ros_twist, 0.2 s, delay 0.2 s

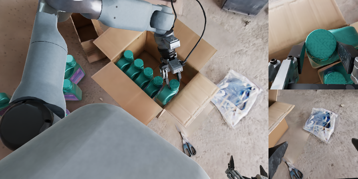R 300 -328 386, 79 22 -58, 29 -96 2, 101. L 425 40 302, -32 -56 -76, -86 51 -1, 47. Camera 82 8 1184, 24 17 -96, 58 -81 0

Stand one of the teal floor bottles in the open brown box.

right_twist: {linear: {x: 0.000, y: 0.000, z: 0.000}, angular: {x: 0.00, y: 0.00, z: 0.00}}
right_gripper: {position: 0.101}
left_twist: {linear: {x: 0.000, y: 0.002, z: -0.100}, angular: {x: 0.01, y: 0.02, z: 0.00}}
left_gripper: {position: 0.034}
